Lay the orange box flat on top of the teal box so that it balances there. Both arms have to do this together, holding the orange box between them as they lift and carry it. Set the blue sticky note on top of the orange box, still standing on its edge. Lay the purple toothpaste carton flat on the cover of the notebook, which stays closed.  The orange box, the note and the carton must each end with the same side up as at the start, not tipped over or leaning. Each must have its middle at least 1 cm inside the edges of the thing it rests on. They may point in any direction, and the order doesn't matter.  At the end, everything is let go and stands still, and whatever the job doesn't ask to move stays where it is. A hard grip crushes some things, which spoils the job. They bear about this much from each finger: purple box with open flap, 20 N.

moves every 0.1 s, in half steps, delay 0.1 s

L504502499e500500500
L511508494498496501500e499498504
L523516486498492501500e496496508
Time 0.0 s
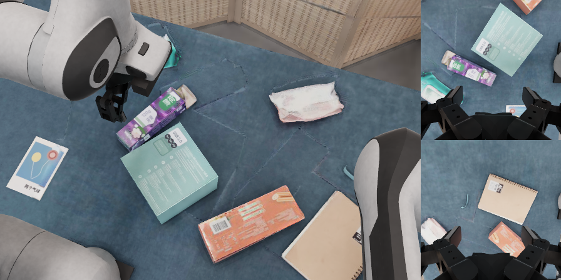C568 R579674295500600504462504407085e533593182 L462677340501600498462499408085e418592231

L540528476497486503500e494494515
L557542462493482504500e493492522
L572558450491478505500e491490530
L579570439489474506500e493486536
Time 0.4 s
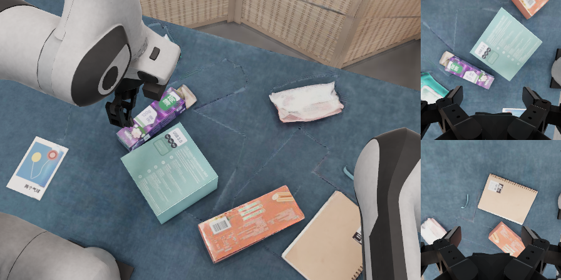C568 R579674295500600504462504407085e533593182 L466679337500600498467498406085e417592232

L584580431490470508500e495484542
L583584421491466510500e498484545
L580588411491464511500e501484546
L575590403491462511500e504484547
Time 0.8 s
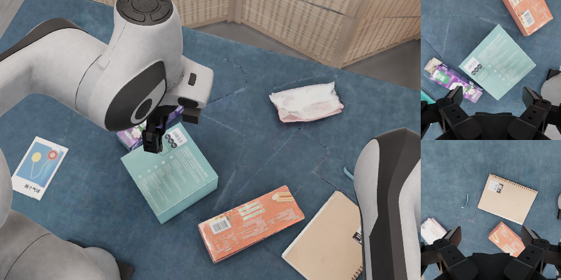C568 R579674295500600504462504407085e533593182 L478688327496600494481493402085e415590236

L567590394492460513500e505484547
L557590390494460515500e507484546
L547588385495460516500e511486545
L536586384498460518500e513486544
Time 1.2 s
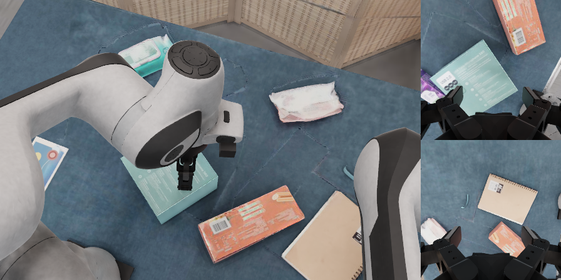C568 R579674295500600504462504407085e533593182 L487699312490599490501490400085e415589241

L526584385500460519500e516488541
L516580391502462518500e517488538
L507574396502464518500e521488535
L501568403503466516500e521490531
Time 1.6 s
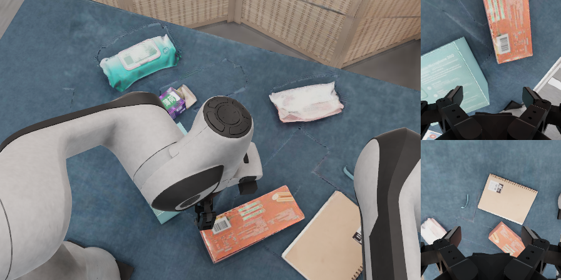C568 R579674295500600504462504407085e533593182 L491710296483598489520493402085e416587246

L496562413503470516500e520492529
L491556423505472513500e521492525
L489548436504476511500e520494521
L489540449503482509500e518494517
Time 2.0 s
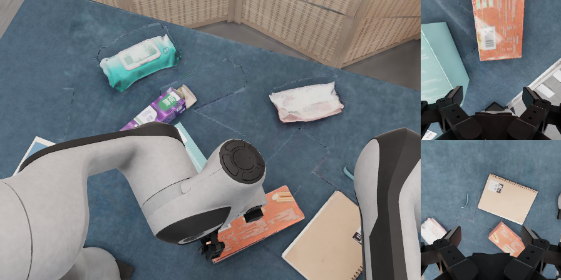C568 R579674295500600504462504407085e533593182 L491717285477597489534498406085e417586249

L491530463502486506500e515496514
L493524475499490504500e514496510
L496518482499494503500
L497516486
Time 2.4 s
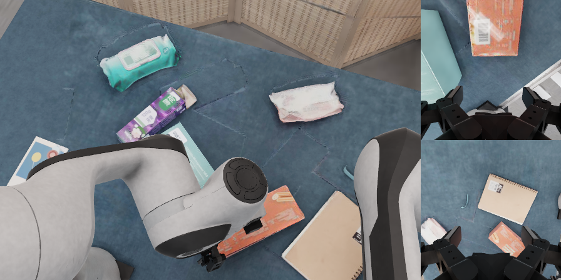C568 R579674295500600504462504407085e533593182 L490719280475596490539500408085e418586250

L498516488
L498514488
L498514488
L498514488
L498514488
L498514488
L497514491
L497512492
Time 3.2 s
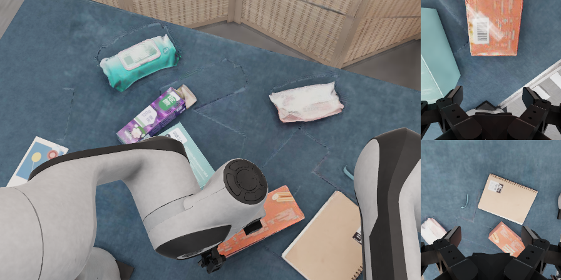C568 R579674295500600504462504407085e533593182 L490720280475596489540500408085e419586250

L499506496
hold
hold
hold
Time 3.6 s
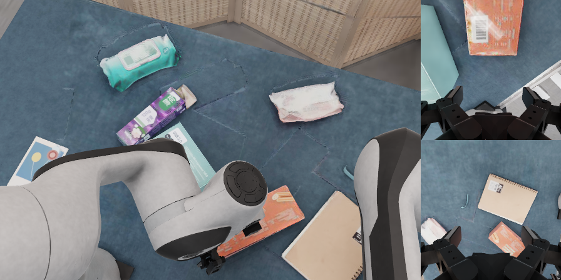C568 R579674295500600504462504407085e533593182 L490721279474596489540500409085e420586251

R493514504501492504470 L501500497500498500470
R486526509503486509470 L501502497500498500470
R474548515504474518471 L501504497500500500472
R461568522507466525488 L502506499500500500488
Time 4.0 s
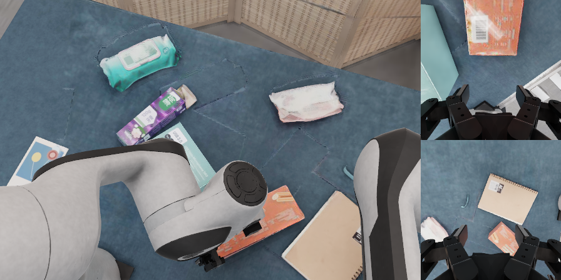C568 R578674295499600504465504406061e534593182 L490721279474596489541500409061e420586251

R452586527504460530500 L500510500
R451594529503458533500 L500514500
R450598532501458534500 L497516499
R452598533499458534500 L497518499
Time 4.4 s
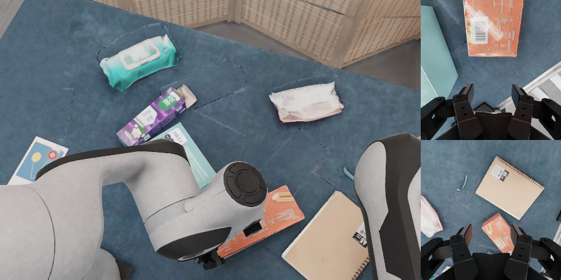C568 R572684297486599506483504402055e539591185 L490722279475596489541500409055e421585252

R452598533496458533500 L497518499
R454600533496456533500 L499518498
R455600535494456532500 L500518500
R457600536494456532500 L500518500
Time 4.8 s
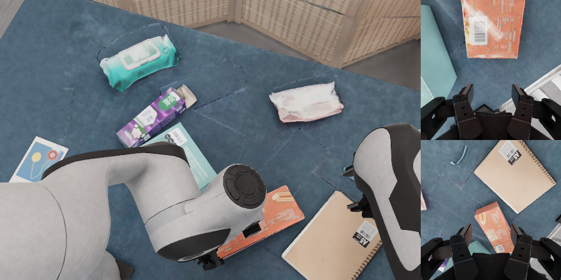C568 R565696300470595501504502400055e547587197 L490725279475596489541500409055e423585253

R473574532493470523500 L498512501
R477576533493470522500 L498510501
R476578534493470522500 L498508501
R478568529494474519500 L498506501
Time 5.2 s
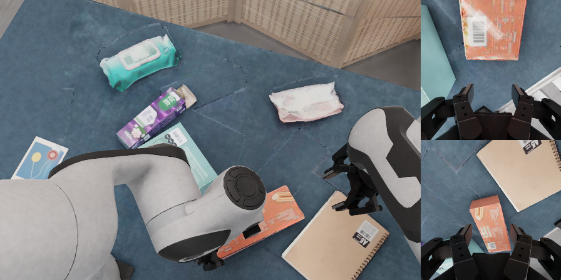C568 R560707303459591492521501402055e552584213 L490727279474596488541500409055e425585254

R479570524493476517500 L498506501
R480566522493478515500 L499504503
R481560519493480515500 L499504503
R482554517492482513500
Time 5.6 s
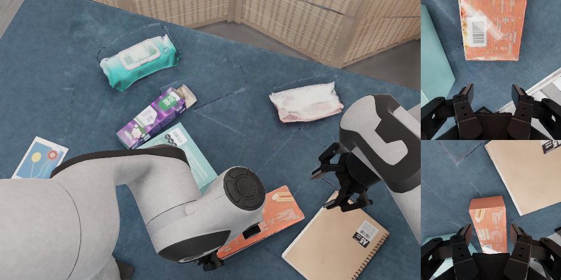C568 R557716305455588486532501405055e553585227 L490727279474596489541500409055e426585254

R486542515494486513500
R489536512495490510500
R489532512497492510500
R490528508497494510500
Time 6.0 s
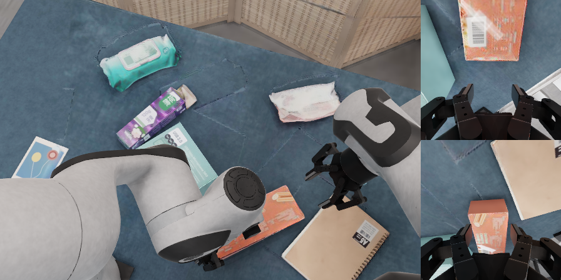C568 R556722307453586481538500407055e553587236 L490727279474596488541500409055e426585254

R488528508496494508500
R488528508496496508500
R488528508496496508500
R488526508498496507500
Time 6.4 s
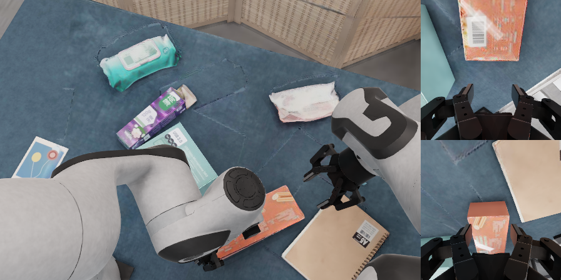C568 R555724307452586479539500408055e553587239 L490728279474596488541500409055e426585255

R490520508498496507500
R490516508498496505500
R492512507
R490510508
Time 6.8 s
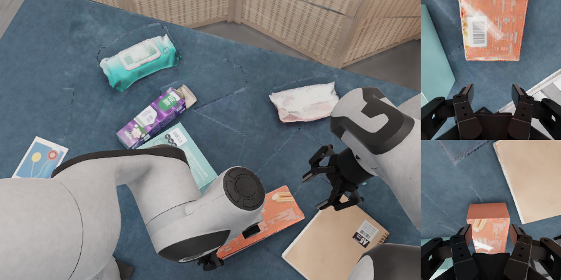C568 R555726307452585479540499408055e553588241 L490728279474596488541500409055e426585254

R491510505
R491510505
R491510505
R491510505
R491510503
R491512503
R491510505
R491510505
R491508505
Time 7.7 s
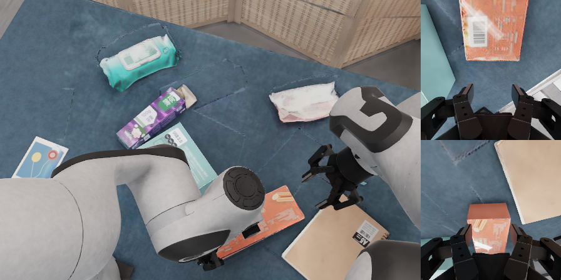C568 R555726307452585478541499409055e553588242 L490728279474596488541500409055e426585254

R493506504
R492506503
R492506503
R492506503
R492506503
R492506503
R495506504
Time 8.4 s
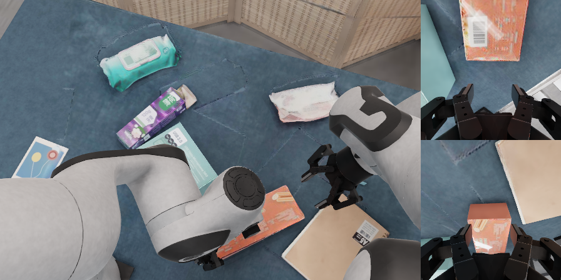C568 R555727307451585478541499409055e553589243 L490728279474596488541500409055e426585254

R497504503
R499502503
hold
hold
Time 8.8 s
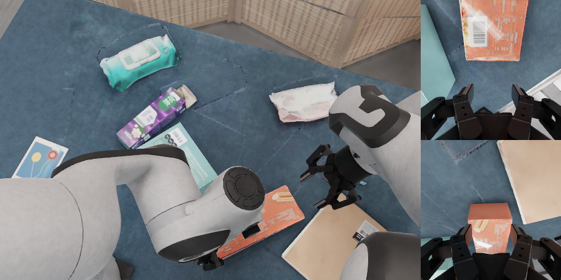C568 R554727308451584477541499409055e553589244 L490728279474596488541500409055e426585254

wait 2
R496518501 L500518500
R494538502 L500538500
R496560501 L498560501
R499578503 L496576501
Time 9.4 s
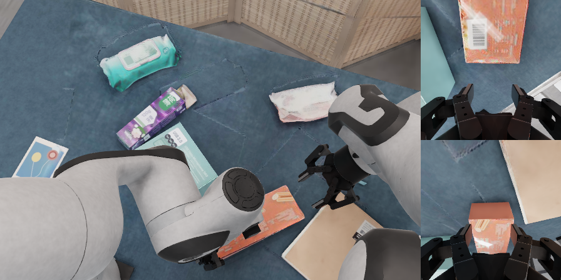C568 R553729308449583477541500409055e553590246 L490729279476596489541500409055e428584256

R503580503 L496576501
R505574502 L498570501
R501554504 L505552502
R498536501 L514534504
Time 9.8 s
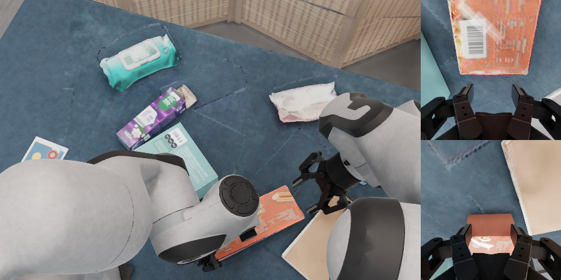C568 R552739307449583476541499409055e552593253 L489739279475596489540500408055e439584262

R494520500 L522516507
R491508499 L529506509
R486504496 L532500512
R482502491505502496500 L534500514
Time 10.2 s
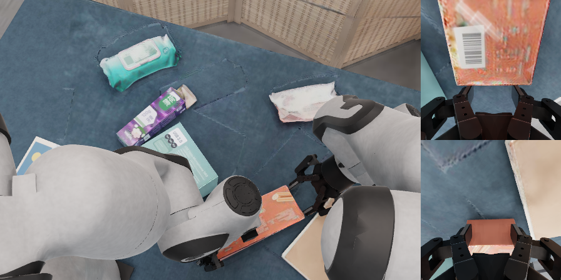C568 R550742307449583476542499409055e552595257 L491743280475596488539499408055e445585266

R478502486 L532500514
R475502481 L532500514
R476500481 L530500513
R478498480 L529500511
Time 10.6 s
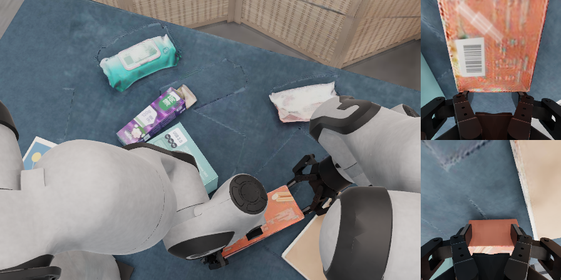C568 R549743308450583477541499409055e552595257 L493743281475596489539499408055e447586267

R478494480 L529496511
R478490480 L529494511
R478478480 L529482511
R478468480 L529472511
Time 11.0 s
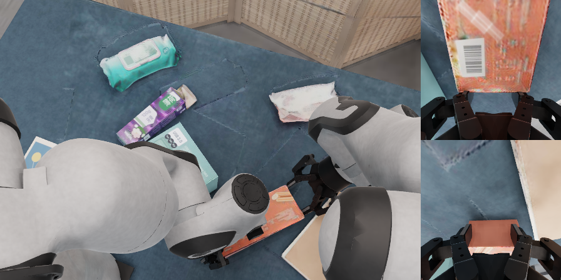C568 R549743308450583477541500409055e552595257 L493743281474596488539500408055e447586267

R478448480 L529452511
R480430479 L529434511
R480404477 L530406513502496495500
R481386470 L532382512504496492500
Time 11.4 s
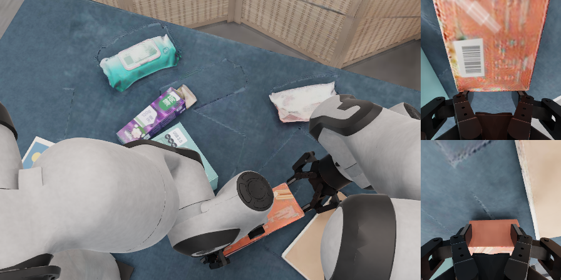C568 R549739309450584479542502409055e552593253 L493740281471595487540500408055e445585266

R483382468 L531376511505496490500
R483388463 L532378508504498488500
R483420462493502498500 L531406504502498487500
R484450459493502498500 L532434500500498487500
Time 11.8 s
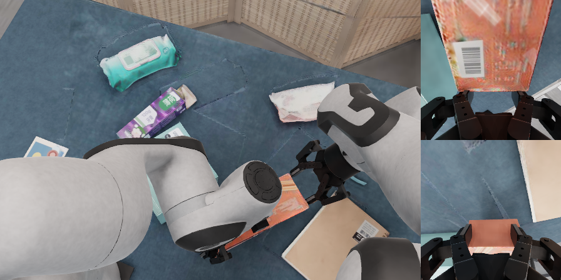C568 R549726310450584480542503409055e552589243 L493728283469595489541502409055e434584259

R483476457491502499500 L533456497498498488500
R483488457491502499500 L532470495498498488500
R484492459491502499500 L534474495498498488500
R485490461491502499500 L534474495498498488500
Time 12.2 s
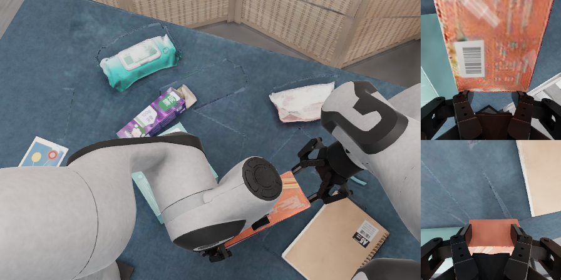C568 R549722310450584481542504409055e552587239 L492725283470595490541503409055e429584256

R483490462491502499500 L534474495498498488500
R483490463491502499500 L534474495498498488500
R481472464491502499500 L531456498498498488500
R479454465491502499500 L529438499498500488500
R466432476491504499500 L513416514498502488500
R455412486492508496500 L501398527498504488500
R440414497492510496500 L484400546499506485500
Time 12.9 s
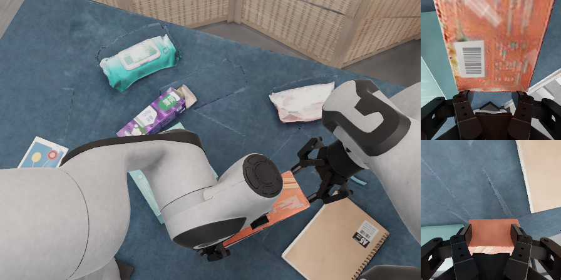C568 R548719310449584480541503409055e552587237 L491721283469594489539502408055e427585254

R428426506492512496500 L469410559501510485500
R422442506492512496500 L462426568504512486500
R414460508491514499500 L456444570506514485500
R407470513492516501500 L450456570504514488500
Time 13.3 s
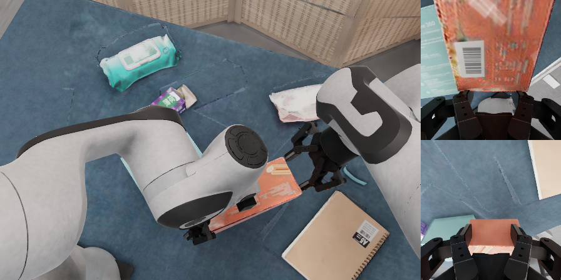C568 R542710314449584483536503407055e551585231 L484712291469594488535500406055e416587249

R406476515494516500500 L450464570504512488500
R405484520494518500500 L449468573504512488500
R404488522494518500500 L451472574506512485500
R405494524494518502500 L451474574506512485500
